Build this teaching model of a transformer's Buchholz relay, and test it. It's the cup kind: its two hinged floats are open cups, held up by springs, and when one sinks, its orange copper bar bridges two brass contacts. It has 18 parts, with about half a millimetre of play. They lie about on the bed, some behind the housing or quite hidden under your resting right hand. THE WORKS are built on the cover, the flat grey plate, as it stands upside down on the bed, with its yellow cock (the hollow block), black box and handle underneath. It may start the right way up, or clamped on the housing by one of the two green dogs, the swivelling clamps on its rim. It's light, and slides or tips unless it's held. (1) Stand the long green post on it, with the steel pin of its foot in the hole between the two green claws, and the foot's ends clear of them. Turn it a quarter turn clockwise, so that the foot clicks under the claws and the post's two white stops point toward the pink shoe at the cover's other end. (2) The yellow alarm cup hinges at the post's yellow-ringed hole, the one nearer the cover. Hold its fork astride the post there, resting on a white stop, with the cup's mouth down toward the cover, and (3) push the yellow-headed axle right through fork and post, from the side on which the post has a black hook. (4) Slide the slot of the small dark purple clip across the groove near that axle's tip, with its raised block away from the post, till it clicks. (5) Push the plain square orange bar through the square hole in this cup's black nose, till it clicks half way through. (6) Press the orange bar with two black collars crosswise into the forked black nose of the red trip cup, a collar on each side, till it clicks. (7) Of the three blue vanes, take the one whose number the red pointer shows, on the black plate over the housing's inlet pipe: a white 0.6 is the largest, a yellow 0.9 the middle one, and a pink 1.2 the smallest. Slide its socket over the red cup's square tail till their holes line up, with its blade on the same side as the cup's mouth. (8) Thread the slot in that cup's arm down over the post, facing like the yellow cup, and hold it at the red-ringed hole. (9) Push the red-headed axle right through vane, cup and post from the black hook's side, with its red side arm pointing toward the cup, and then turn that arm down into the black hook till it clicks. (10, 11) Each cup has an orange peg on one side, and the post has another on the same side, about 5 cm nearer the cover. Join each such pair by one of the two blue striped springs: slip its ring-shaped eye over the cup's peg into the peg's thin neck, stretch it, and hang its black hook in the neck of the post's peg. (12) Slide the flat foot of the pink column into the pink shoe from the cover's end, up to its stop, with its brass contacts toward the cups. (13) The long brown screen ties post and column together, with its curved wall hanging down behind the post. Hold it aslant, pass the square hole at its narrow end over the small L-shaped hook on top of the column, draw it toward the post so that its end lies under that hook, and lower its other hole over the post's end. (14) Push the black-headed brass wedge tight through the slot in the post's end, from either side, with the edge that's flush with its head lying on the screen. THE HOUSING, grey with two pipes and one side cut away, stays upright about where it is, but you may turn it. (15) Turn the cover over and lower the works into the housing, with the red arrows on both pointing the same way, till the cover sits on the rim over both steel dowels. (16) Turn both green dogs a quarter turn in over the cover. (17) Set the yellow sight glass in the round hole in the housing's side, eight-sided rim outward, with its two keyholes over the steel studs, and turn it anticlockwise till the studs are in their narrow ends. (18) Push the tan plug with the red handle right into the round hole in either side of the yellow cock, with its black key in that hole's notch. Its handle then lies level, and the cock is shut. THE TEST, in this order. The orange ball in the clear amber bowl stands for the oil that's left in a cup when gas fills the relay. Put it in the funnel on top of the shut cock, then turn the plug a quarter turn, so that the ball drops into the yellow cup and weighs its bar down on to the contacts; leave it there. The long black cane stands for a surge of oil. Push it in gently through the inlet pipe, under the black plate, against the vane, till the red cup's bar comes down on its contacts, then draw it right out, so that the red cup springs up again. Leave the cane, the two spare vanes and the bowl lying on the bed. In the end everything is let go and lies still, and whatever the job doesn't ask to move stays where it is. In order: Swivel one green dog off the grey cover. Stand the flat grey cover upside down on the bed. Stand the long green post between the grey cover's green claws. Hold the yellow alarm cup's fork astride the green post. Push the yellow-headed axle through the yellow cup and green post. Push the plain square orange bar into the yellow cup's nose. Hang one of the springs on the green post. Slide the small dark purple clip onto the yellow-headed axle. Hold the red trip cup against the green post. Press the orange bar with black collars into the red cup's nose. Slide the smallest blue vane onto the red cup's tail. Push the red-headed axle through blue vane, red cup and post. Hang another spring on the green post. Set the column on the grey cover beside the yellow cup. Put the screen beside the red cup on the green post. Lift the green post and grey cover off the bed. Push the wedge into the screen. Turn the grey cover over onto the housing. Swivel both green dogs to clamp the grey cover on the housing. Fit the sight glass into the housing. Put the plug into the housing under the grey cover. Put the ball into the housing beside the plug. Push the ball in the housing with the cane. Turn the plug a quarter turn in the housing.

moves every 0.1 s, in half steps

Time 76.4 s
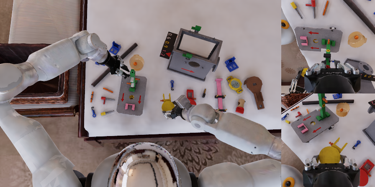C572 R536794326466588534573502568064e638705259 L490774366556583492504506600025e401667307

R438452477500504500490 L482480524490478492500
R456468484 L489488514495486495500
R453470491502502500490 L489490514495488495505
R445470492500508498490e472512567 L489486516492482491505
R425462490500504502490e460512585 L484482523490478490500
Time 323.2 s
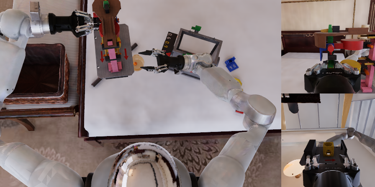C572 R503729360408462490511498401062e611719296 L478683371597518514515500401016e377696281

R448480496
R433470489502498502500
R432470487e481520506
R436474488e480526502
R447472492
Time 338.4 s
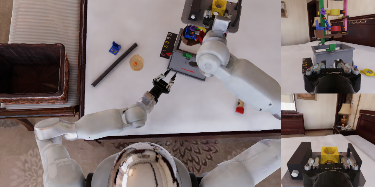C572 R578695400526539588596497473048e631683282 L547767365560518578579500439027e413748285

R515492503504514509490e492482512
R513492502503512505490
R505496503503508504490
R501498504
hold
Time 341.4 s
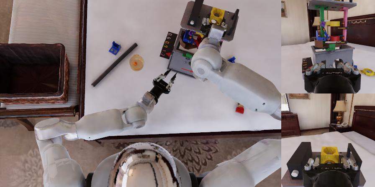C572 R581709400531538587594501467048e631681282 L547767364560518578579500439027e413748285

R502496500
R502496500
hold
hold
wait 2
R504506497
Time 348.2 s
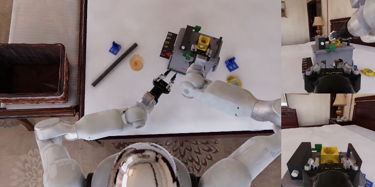C572 R581759400531537587594501466052e626697288 L547767364560518578579500439027e413748285

R500504498498500500510
R502508498
R502508498
R501508496
R501508496
R501508496
R501508496
R501508496
R502506498
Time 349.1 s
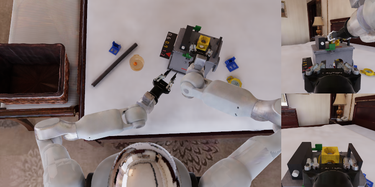C572 R581760400531538587594501466058e626697288 L547767364560518578579500439027e413748285

R493494475
R484482452
R479470445497494496500
R482464449495490495500
R492452461488482490500
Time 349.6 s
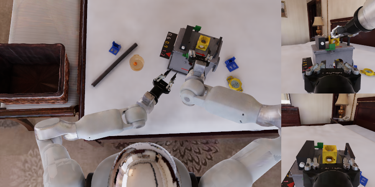C572 R577754390528541587596497471058e630694283 L547767364560518578579500439027e413747285

R498444468481476485500
R504438481482474483465 L505494505506510509500
R502442489485472485465 L510488510510522518500
R505452495483474485474 L506482519512524522500
R506458499483474485492 L504482520513524524500
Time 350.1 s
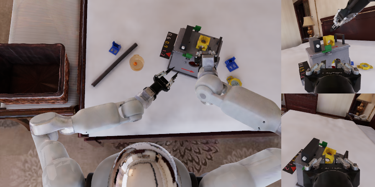C572 R576744385513554583598479498025e637684270 L549766365569521570569512428027e410741290

R505460505483474485500 L507484517511524524500
R510466508482476483500 L506482519511524524500
R509470515482476483500 L508480519511524526500
R508474519482474483500 L506482519511522526500
R509480523482474483500 L508480519511522526500e503454536
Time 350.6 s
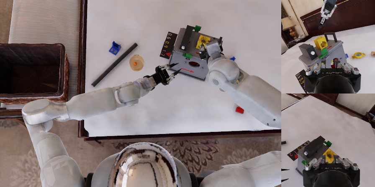C572 R576739387501567574591468527024e638677267 L552763368576533555546532417027e408728300

R507482523482476483500 L506484519509522527500
R509486527482476481500 L508478521509520527500
R517484533484474479500 L508478521510520529500
R518494537482476479500 L512480518510520529500
R518500537482476481500 L510480520510518529500
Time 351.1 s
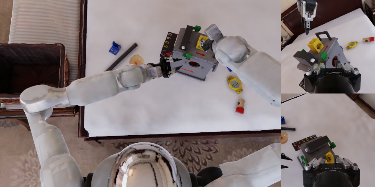C572 R575739393495579561575463554024e628654276 L554760371576549543520546414027e412715309

R514506540482474481500 L510480518508518531500
R512514542480476482500e424430558 L510480518508516531500
R509520547480476482500e406430570 L510478520510516531500
R516518552481476477500 L510480518511516533500
R517526556482476481500 L508480521508512531500e551410533
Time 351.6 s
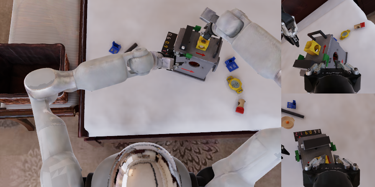C572 R575743403494589544553465577024e610641290 L556757374565567536493553416027e421698319

R510534553485478485500 L510480518507510527500e552414526
R512530540489486486500e428502557 L505486517506508521500
R508526531490490490500e436502547 L503490514505504517500
R507520527492492491500 L500494512505502513500
R511520524495494493500 L504492507504504509500
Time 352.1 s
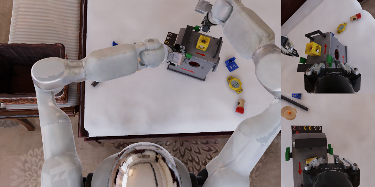C572 R575749412497593535540469586024e595643303 L557755376556575536479554418027e431684323

R506516519495494495500 L501494506502504508500e521460504
R505512515495496495500 L501494506502502508500e519460502
R505510513497496495500 L500494508504502507500
R505512513497496496500 L501496504501502506500
R504512511495496497500 L501496504501502506500
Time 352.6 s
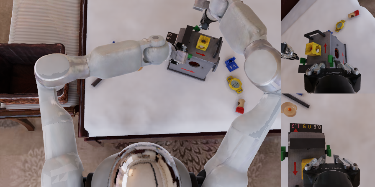C572 R575752415498595532535471589024e590646308 L558754377552578535475553419027e435678323

R504512511497496496500 L501496504503502505500
R504506509 L499498504e510476500
R504504501 Le506480499
R504502499 L499498504
hold
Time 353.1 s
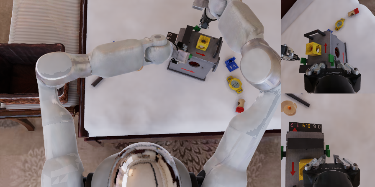C572 R576753416499595531534471589024e589648309 L558754377551578536473554420027e437675323

hold
hold
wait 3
R501516504 L509512504
R502528508 L514522509
R499528506 L512524508
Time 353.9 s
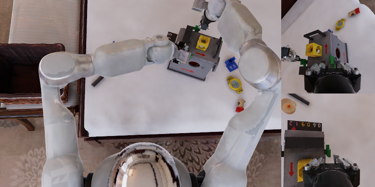C572 R576756417500595531534471590024e588650310 L560756379551578536473554420027e439676324

R500522508 L509522506498498502500
R498518509 L509518506
R497516507 L509518504
R495512505 L503514505
R495510507 L505514503
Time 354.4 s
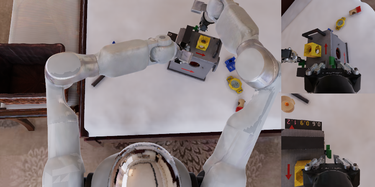C572 R577761418500595531534471590024e588653312 L562759380550579536473553420027e442678324

R495512507 L507514503
R495512507 L507516503e513498502
R497508507 L505512503e510496500
R497502505500500500483 L499506504500500500479
R496498503500500500483 L500500502500500500479
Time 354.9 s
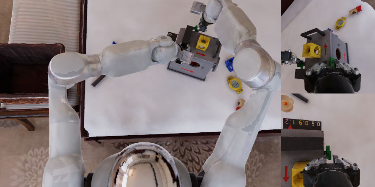C572 R577763419500595531533471590016e587655313 L563761381550579535473553420018e444678325

R496498501500500500488 L498500500500500500486
R498498502500500500495 L498500502502500500492
R498498502500500500495 L498500502502500500492
R498498502500500500495 L498500502500498500492
hold
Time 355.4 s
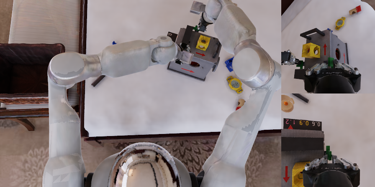C572 R576763419500595531533471590013e587655313 L563761380550579535473553420015e444678325

hold
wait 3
R498498502501486496490 L498500502509514504490
R498498502500472492490 L498500502516526511490
R498498500500466488490 L498500502521530514490
R500498500500466488490 L498500502521532514490
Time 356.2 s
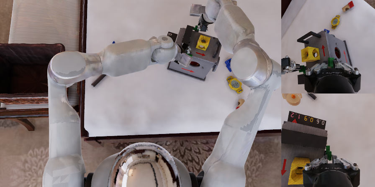C572 R576763419500595531513470594013e585654314 L563761380551579535456559432016e445675324

R500500500500466490490 L498500502521532514490e502494500
R500500498500466490490 L499500504521530514490e500502500
R500500498502466487490 L499500504521530512490
R500500498502466487490e507500496 L499502504521530512490
R500500498500466488490e510504498 L499502504521530512490
